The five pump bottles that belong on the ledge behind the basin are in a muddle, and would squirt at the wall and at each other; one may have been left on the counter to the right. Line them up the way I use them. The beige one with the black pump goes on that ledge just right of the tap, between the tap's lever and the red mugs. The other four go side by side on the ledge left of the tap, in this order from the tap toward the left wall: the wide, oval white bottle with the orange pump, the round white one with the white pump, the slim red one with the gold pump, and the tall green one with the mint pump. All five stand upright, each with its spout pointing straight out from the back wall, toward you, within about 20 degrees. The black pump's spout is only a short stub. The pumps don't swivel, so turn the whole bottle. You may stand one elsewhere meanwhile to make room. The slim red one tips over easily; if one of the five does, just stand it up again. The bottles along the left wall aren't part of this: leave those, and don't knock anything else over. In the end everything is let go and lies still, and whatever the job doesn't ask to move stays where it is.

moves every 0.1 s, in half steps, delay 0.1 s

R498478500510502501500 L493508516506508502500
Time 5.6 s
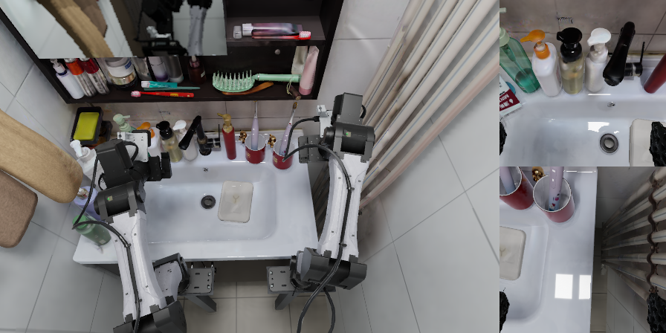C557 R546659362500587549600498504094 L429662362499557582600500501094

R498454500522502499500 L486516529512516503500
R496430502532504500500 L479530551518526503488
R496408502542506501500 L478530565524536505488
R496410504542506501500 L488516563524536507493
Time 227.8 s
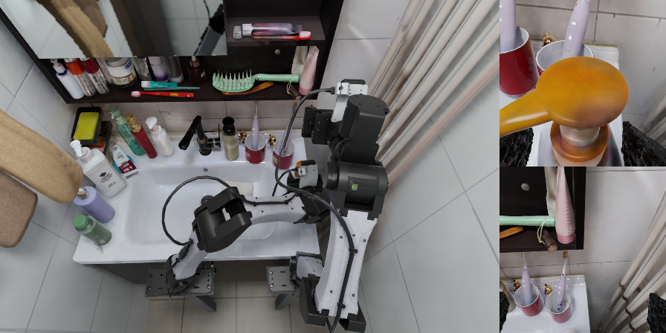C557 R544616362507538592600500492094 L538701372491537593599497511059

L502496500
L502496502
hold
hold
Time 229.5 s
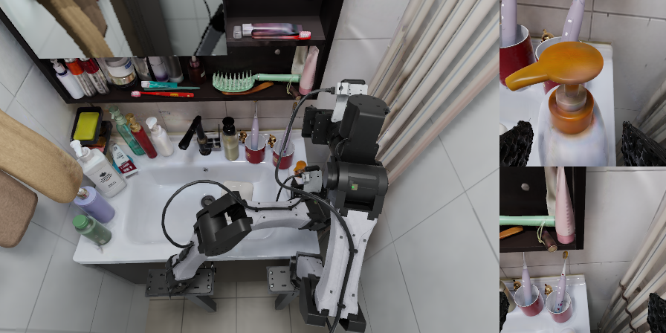C557 R544616362507538592600500492094 L540700365492536593599496510059

L471466476500518500500
L471456478500526496500
L485444481501534490500
L493444484501542488500
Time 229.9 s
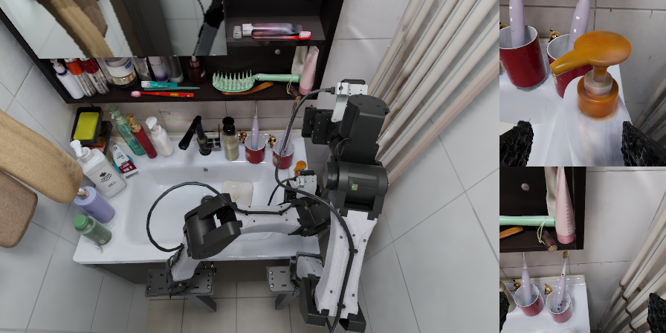C557 R544616362507538592600500492094 L535699362496537593600500504059

L499446486501546488500
L505446490503552488500
L506444496505554488500
L506444502505558488495
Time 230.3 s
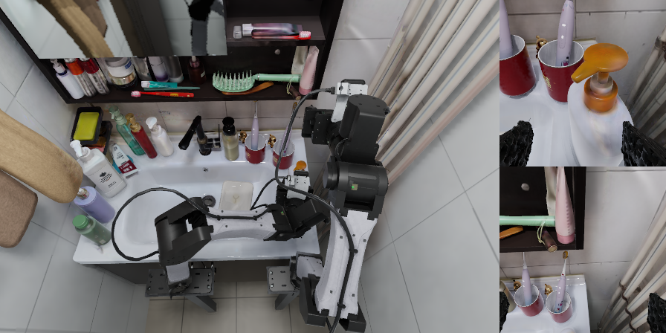C557 R544616362507538592600500492094 L532694359515538592599499485059

L510442503507560486495
L512444499509564487495
L514448497513566485500
L517452491515568485500
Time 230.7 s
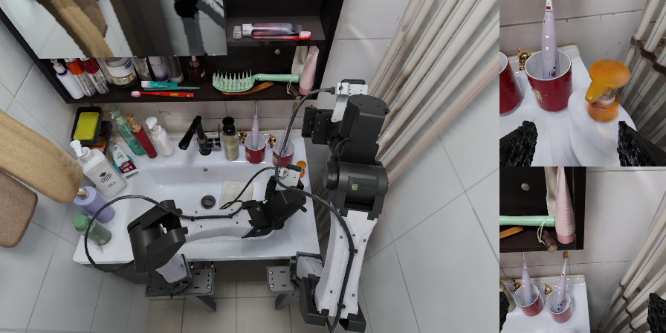C557 R544616362507538592600500492094 L529691362535538586593497464053

L519454487519570483500
L523454483521572481500
L523454479523572479500
L523454477525572477500
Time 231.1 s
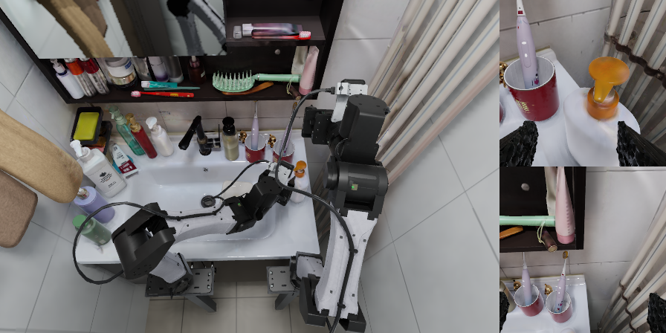C557 R544616362507538592600500492094 L527692365555536575582497442053

L524454473526574475500
L522456471528574476500
L522460471528574476500
L520478471525572479500
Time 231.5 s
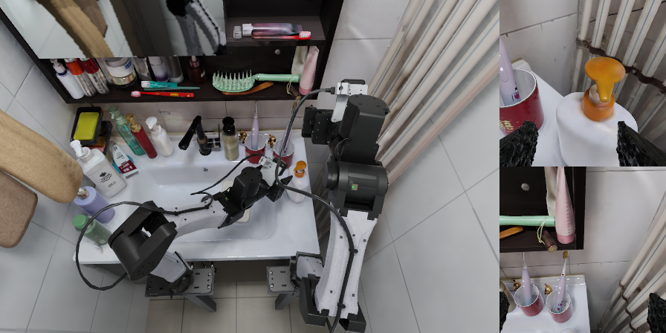C557 R544616362507538592600500492094 L527692367574530561565495424053

L516496471521572485500
L512500473519568485500
L512494473519564485500
L514482473521558483500
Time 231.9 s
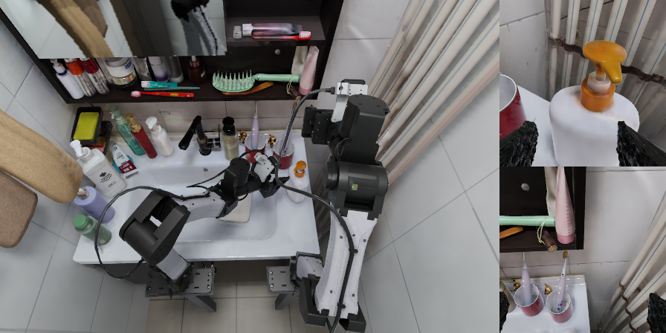C557 R544616362507538592600500492094 L527698369587528542545492411053

L516462473523546483500
L515452479525540481500
L513454483523538483500
L509464490521536485500
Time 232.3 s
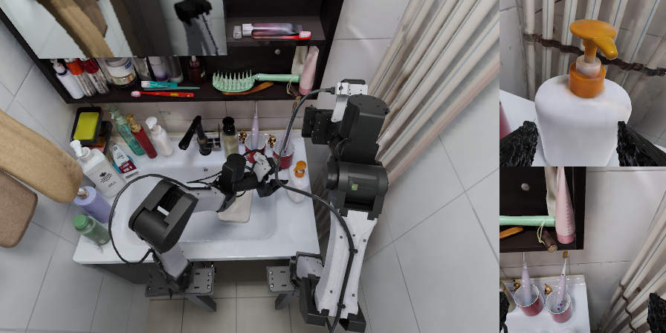C557 R544616362507538592600500492094 L528701369593525528531491405053

L507470488519534485500
L505472486519534485500
L505472486519536485500
L505466484519530487500
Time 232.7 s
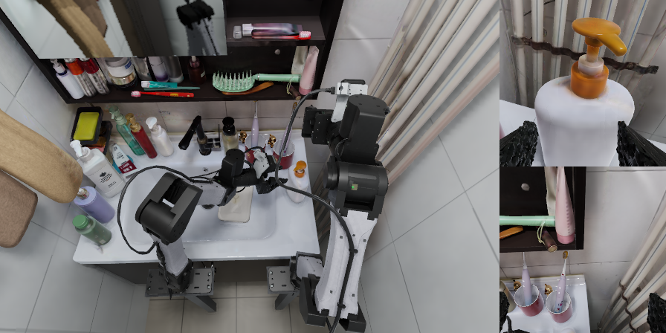C557 R544616362507538592600500492094 L528702370596523518521491403053

L505464482519524487500
L503464476519520489500
L503466478517518489500
L503468480517516489500
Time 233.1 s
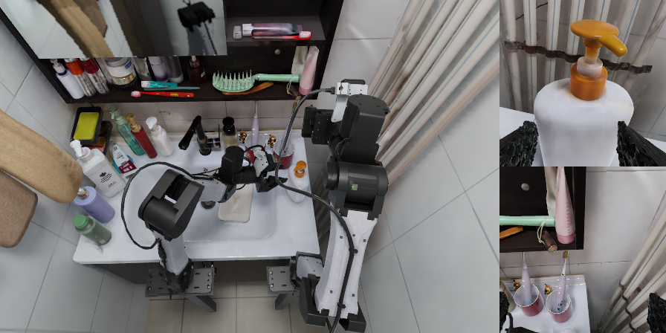C557 R544616362507538592600500492094 L529701370597521515517492402053

L503468482517516489500
L501472484515514491500
L499478488510510493500
L498486492506506496500
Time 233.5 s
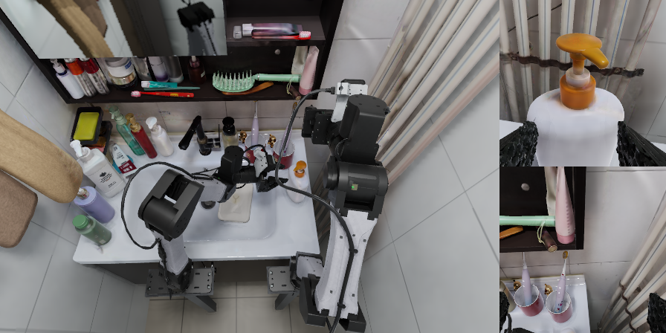C557 R544616362507538592600500492094 L529698369598517510511497401053

L498492496
L500496498
hold
hold
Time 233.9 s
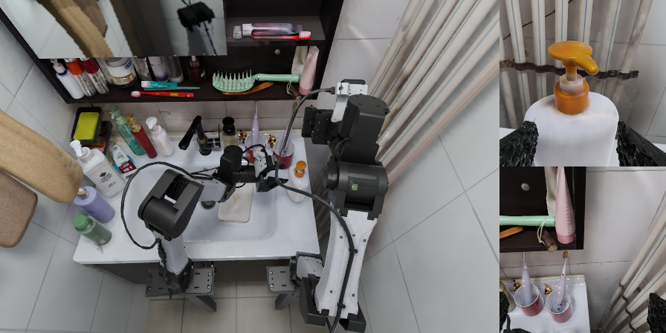C557 R544616362507538592600500492094 L529698368598516509509499400053

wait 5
L516500507
L533502514
L547506517
L553520515496498502500
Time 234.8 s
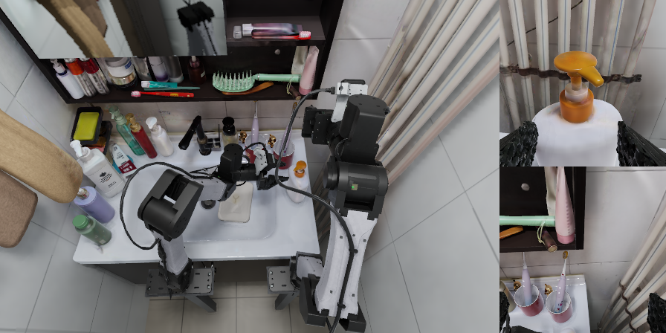C557 R544616362507538592600500492094 L531695370598514510510502400053

L550538507490498503500
L534540506488496505500
L530530508490496503500
L527524510494496502500
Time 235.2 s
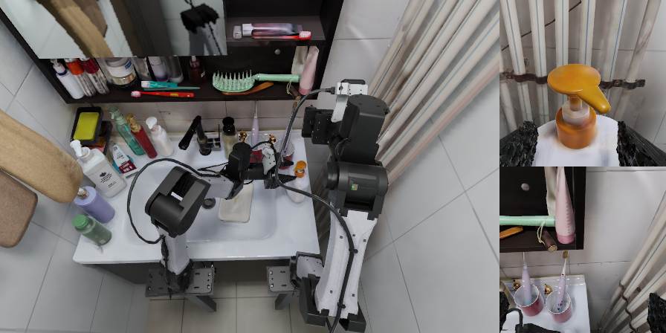C557 R544616362507538592600500492094 L536696371598515509509502400053

L532526508492498502500
L530532504492498502500
L530530504492498502500
L530528506492498502500
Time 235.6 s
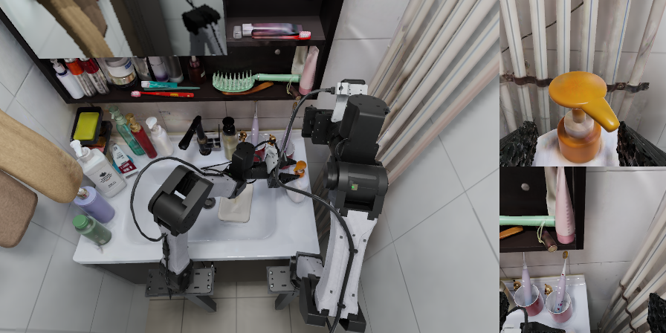C557 R544616362507538592600500492094 L539696371598515509509501400053

L528524506494498502500
L522524505494498502500
L516526503492498502500
L514526503492498502500
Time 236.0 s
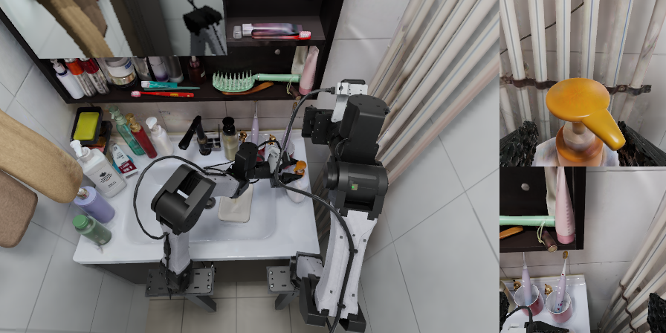C557 R544616362507538592600500492094 L541696371598515510509502400053

L514526503492498502500
L514526503492498502500
L510522501494498502500
L506512500
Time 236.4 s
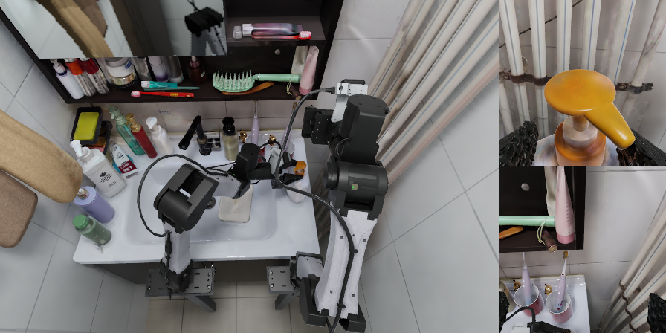C557 R544616362507538592600500492094 L542699372598516510510499401053

hold
hold
hold
hold
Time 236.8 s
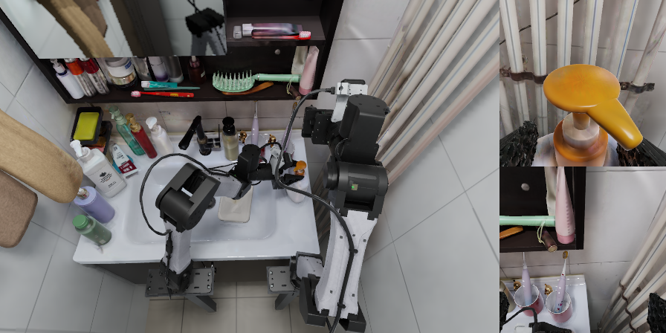C557 R544616362507538592600500492094 L542699372598516511511498401053

hold
L500502498500502502467
L500500498500502500467
L500500500500500500483
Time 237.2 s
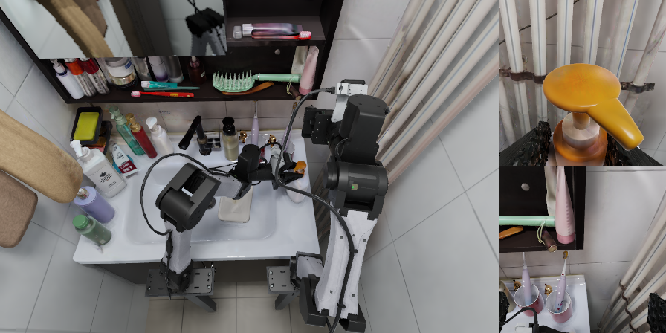C557 R544616362507538592600500492094 L543699372598515510511498401033

L498502502500500502491
L498502502500500502491
L498502500500500502491
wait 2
L498494500
L498484500500500500490
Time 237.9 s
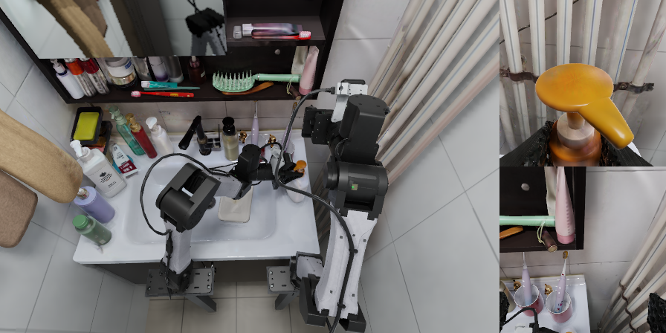C557 R544616362507538592600500492094 L543699372598516510511498401029

L498476500
L498466500
L498466500
L496468498
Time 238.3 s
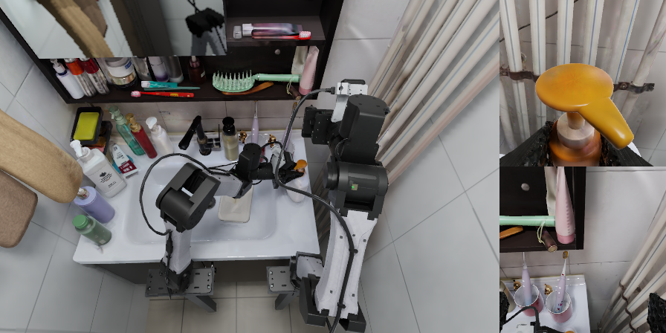C557 R544616362507538592600500492094 L543699372598517510511497401029

L494468496
L494468496
L494468496
L494468496
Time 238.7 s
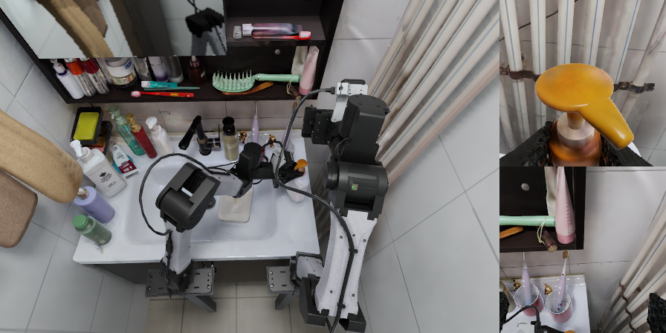C557 R544616362507538592600500492094 L543699372598517510511497401029

L496470496506500496490
L498470496508500494490
L498470498508502492490
L500472498508502492490
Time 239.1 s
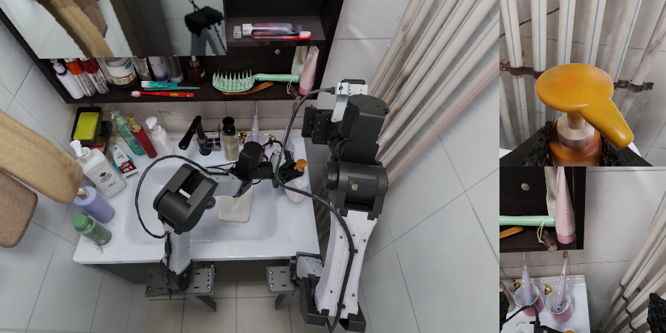C557 R544616362507538592600500492094 L543698372598519510512495401029

L500478498508502494490
L502484498506502494490
L500488498506502494490
L500490500506502496490
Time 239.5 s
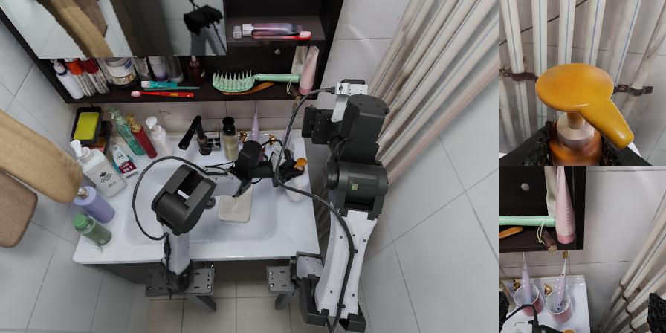C557 R544616362507538592600500492094 L542696372598518511512496401029

L500494498
L500496496
L502498496
hold
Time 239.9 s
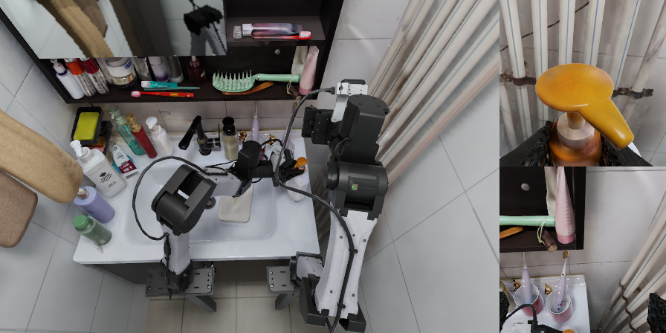C557 R544616362507538592600500492094 L543695372598516511511498401029

hold
hold
hold
L476498499498496500490
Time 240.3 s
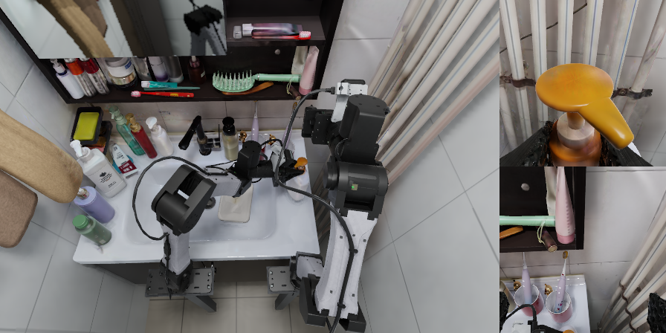C557 R544616362507538592600500492094 L543695372598516510511499401029

L454496497498492500490
L430492494498488500490
L416484503500484498490
L421484507502484498490
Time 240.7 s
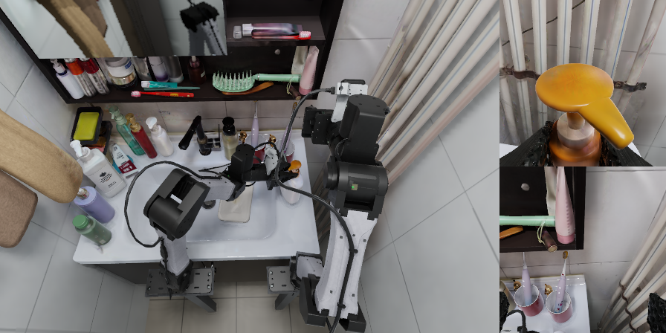C557 R544616362507538592600500492094 L536695369598517513514498401029

L422488503500486500490
L422496499498486500490
L416504497498486502490
L414510497496484502490
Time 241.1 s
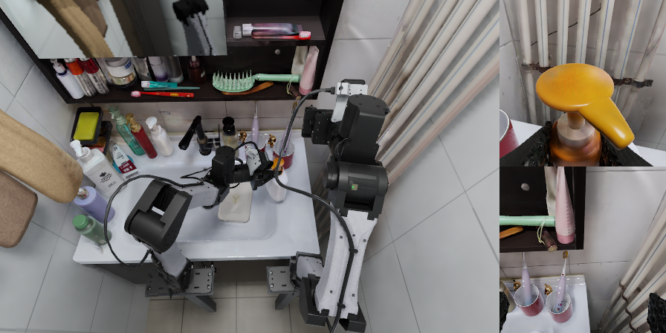C557 R544616362507538592600500492094 L522692370596515522523499403029

L414512497496484502490
L416514495494484502490
L414516497494484502490
L414518497492482504490
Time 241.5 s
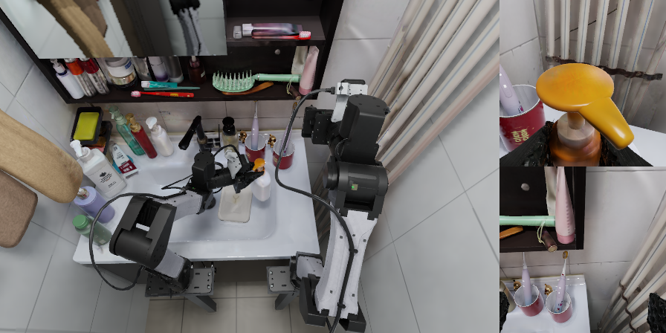C557 R544616362507538592600500492094 L507691369594514532532501405029

L414524495490482503490
L414528497486482503490
L414534497484482503490
L416538499482482503490
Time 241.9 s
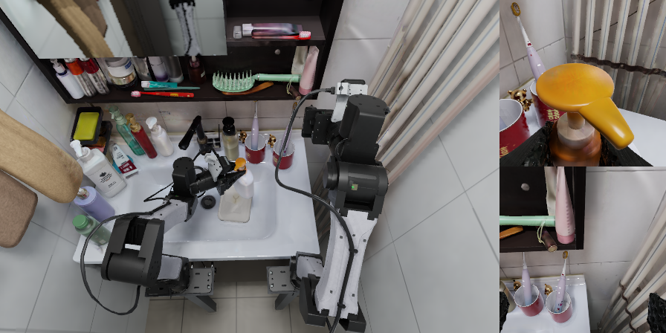C557 R544616362507538592600500492094 L490689370588512545545504411029

L418538501480482501490
L418536503480482501490
L418538503480484499490
L418538503480484499490
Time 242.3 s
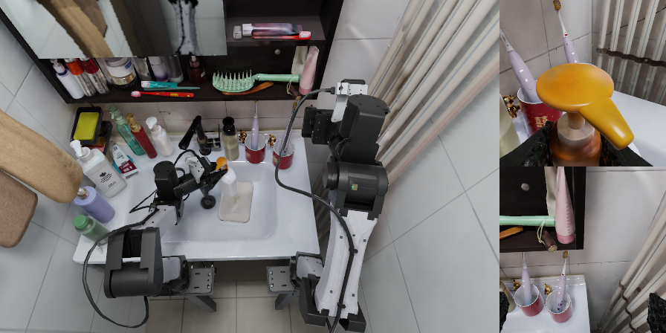C557 R544616362507538592600500492094 L477689371583513555555504416029

L418538503478484497490
L422536503478484495490
L423532507480484493490
L421528511480486493490
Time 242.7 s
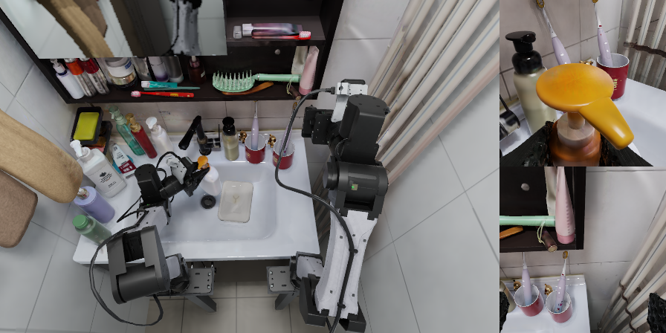C557 R544616362507538592600500492094 L462691373575514565565504424029

L421528515480486493490
L418526523481488491490
L418524527483488489490
L420522529483490489490
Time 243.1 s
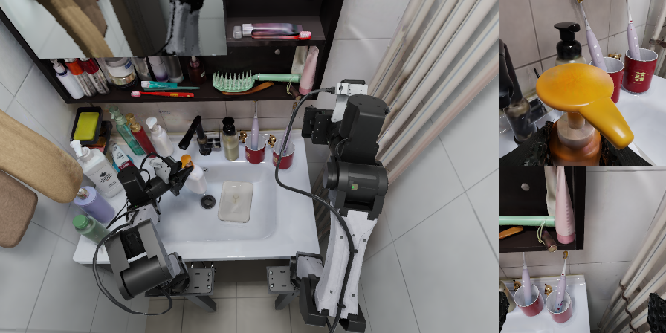C557 R544616362507538592600500492094 L446692376566514574574504433029

L424522536483490489490
L425522544485492489490
L444524537485494487490
L453526541485494487490
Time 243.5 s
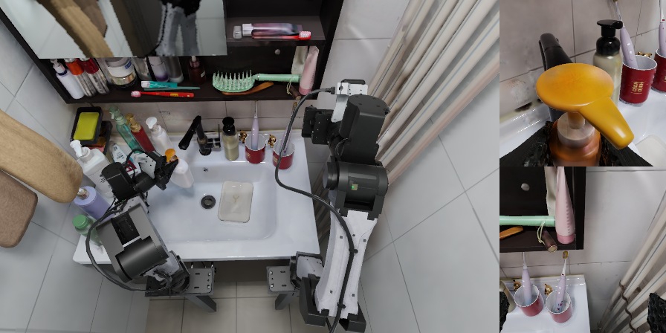C557 R544616362507538592600500492094 L435691381561514578578504438029

L459522548487494489490
L462516562490492491490
L468514570490490491490
L483516575490488491490
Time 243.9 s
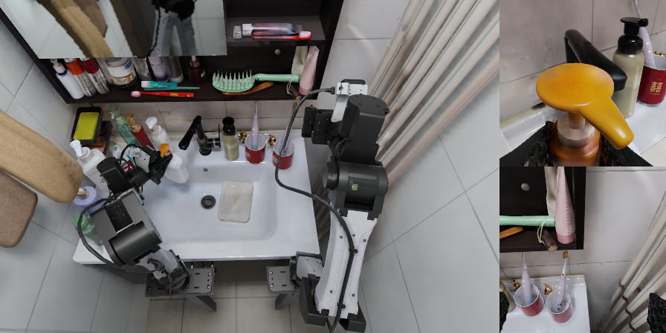C557 R544616362507538592600500492094 L429692388559514579580503440029

L497518576490488491490
L502518562490490491490
L499520556488490491490
L495520554488488491490
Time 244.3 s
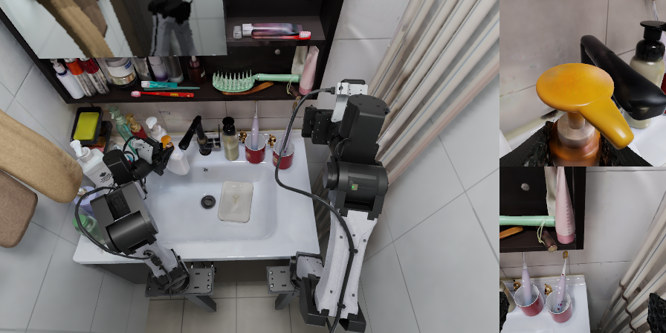C557 R544616362507538592600500492094 L430692395557514581581504442029

L497520554490490493490
L499522548490490493490
L494522540488492493490
L492522538488492493490
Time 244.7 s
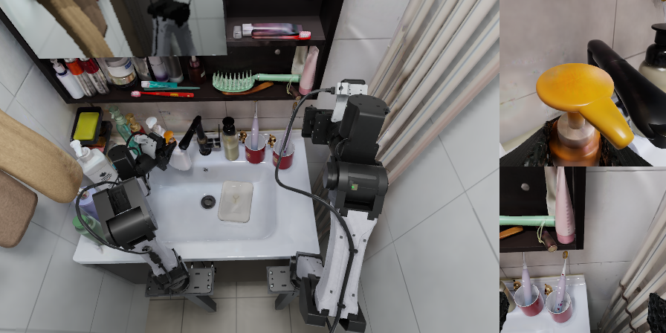C557 R544616362507538592600500492094 L432692400555514582582504444029

L492522538490492493490
L496526538488492491490
L498528538488492491490
L496524538488494491490
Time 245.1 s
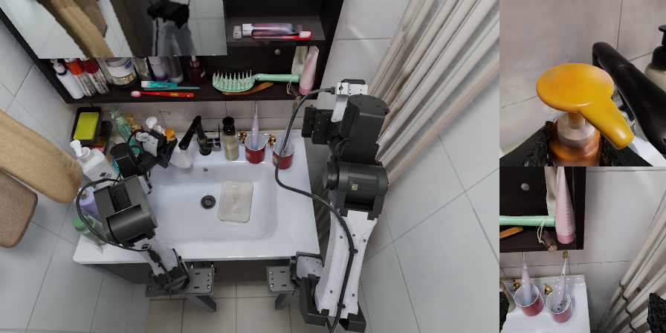C557 R544616362507538592600500492094 L432692402554514583583504445029

L492520534490494493490
L490520527490494493490
L491522523490494493490
L493522524490494493490
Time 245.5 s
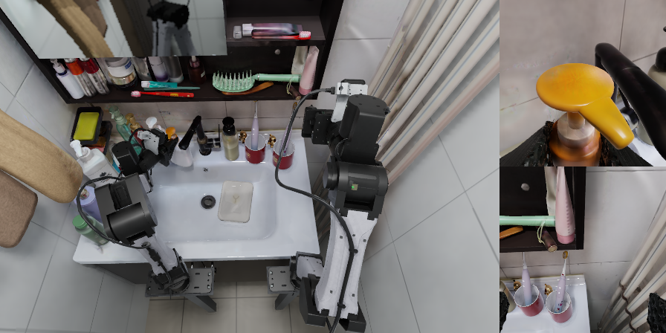C557 R544616362507538592600500492094 L433692404554514583583504445029

L493522522490494493490
L493522522490494493490
L493520518490496493490
L493512512494496496490
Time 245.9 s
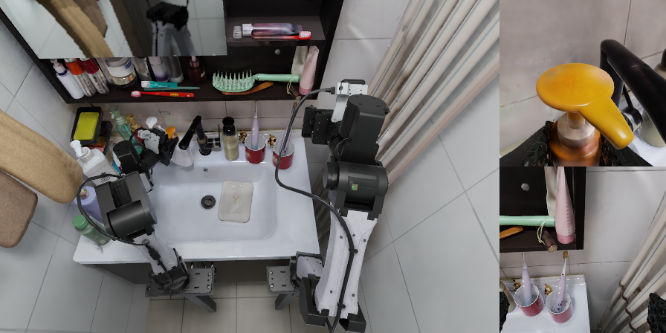C557 R544616362507538592600500492094 L432694406553515583584501446029

L498504506
hold
hold
hold
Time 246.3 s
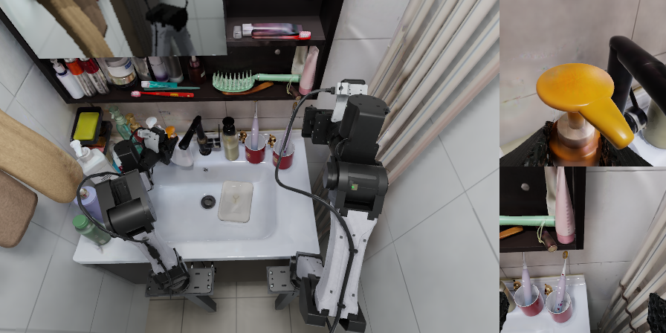C557 R544616362507538592600500492094 L432695407552515584585499448029

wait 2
L503502510
L507502520
L510504529
L510504533500498500490
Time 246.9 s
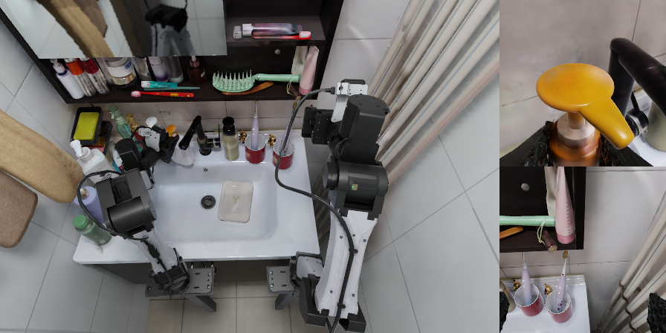C557 R544616362507538592600500492094 L433695410553515584585500447029

L506506532
L502504532
L500500530
L498498526502494502490
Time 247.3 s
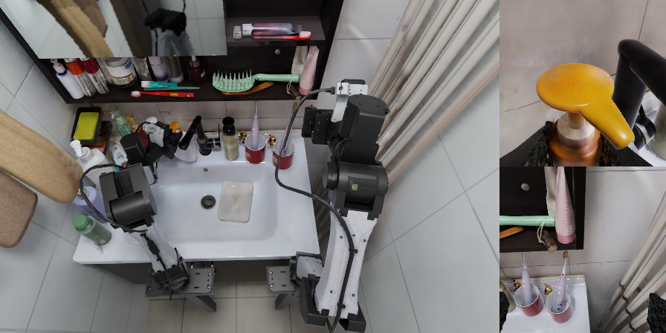C557 R544616362507538592600500492094 L434696414553516584585499447029

L499502516
L498508508
L496512504
L496512504
